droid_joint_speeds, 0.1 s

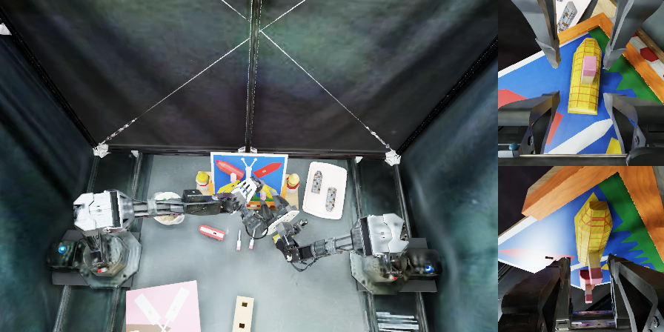R joints 1 18 37 -102 74 -82, 197 -66 148, 93 35 -12, -32 59 -74, 44. L joints 16 12 15 54 21 27, 223 -35 158, 48 -61 -63, -35 52 -78, 46. Camera -217 18 1244, 43 -2 -90, 2 -100 3

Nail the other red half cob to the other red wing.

[0.46, -0.11, -0.02, 0.58, 0.24, 0.08, 0.23, -0.29, -0.30, 0.12, -0.07, 0.34, -0.09, 0.23]
